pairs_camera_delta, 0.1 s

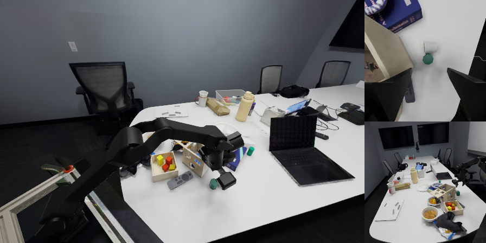R 146 231 564, 17 74 65, 39 56 -73, 73. Camera 643, 3 -81 -59

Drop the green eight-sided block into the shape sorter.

position x=-1 y=+25 z=+8 rotation rx=+2.4 ry=-12.4 rz=-12.6 grip=-12
